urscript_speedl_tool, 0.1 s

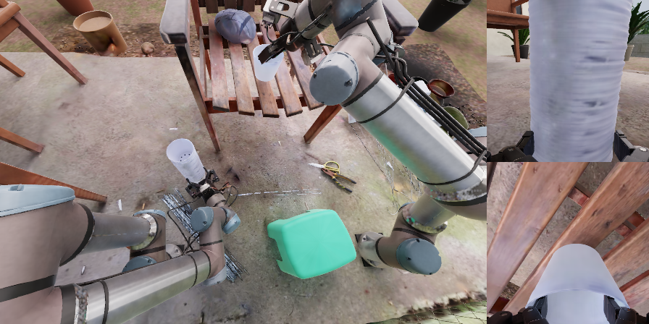R 91 359 530, -39 81 44, -75 -1 -66, 65. L -210 729 235, -59 28 76, 79 0 62, 88. Camera 844, 2 93 38, 100 -3 0

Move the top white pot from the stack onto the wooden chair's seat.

speedl(in_tool([0.008, 0.003, 0.019, 0.00, 0.00, 0.00]), a=5) # right
rq_move(1) # right
speedl(in_tool([0.000, 0.000, 0.000, 0.00, 0.00, 0.00]), a=5) # left
rq_move(0) # left
